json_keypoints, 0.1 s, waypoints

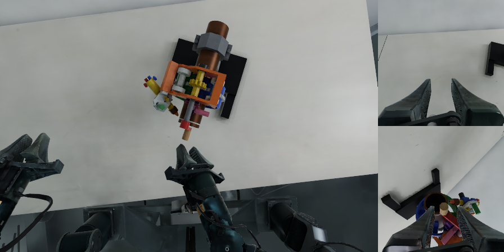R 243 -5 221, 72 31 -62, 26 71 65, 37. L 291 316 292, 74 3 -67, 4 -100 -1, 34. Camera 296 -17 696, 2 1 -100, -5 -100 -1
{"right": {"points": [156.7, -41.7, 295.2, 236.0, -24.9, 202.3, 250.7, 15.4, 239.4]}, "left": {"points": [202.3, 312.2, 372.2, 292.1, 288.8, 291.5, 290.2, 342.9, 291.8]}}

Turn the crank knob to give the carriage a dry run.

{"right": {"points": [157.2, -39.6, 291.6, 236.3, -23.8, 198.4, 251.5, 15.6, 234.6]}, "left": {"points": [202.1, 313.3, 371.8, 292.5, 288.9, 291.9, 290.7, 343.3, 291.9]}}
